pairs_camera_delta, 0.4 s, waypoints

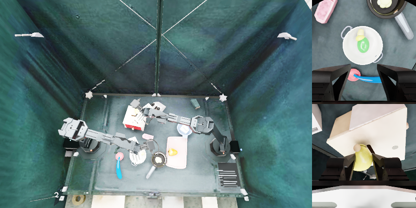R -122 73 1170, -46 9 88, -58 72 -37, 31. L -125 304 1000, -2 44 90, 30 86 -41, 46. Camera 1207, 3 -43 -90

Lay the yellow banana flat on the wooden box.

R: position x=+0 y=+5 z=+15 rotation rx=-0.5 ry=+0.9 rz=-0.6 grip=-13 | L: position x=+0 y=+0 z=+0 rotation rx=+0.0 ry=+0.0 rz=-0.1 grip=-1
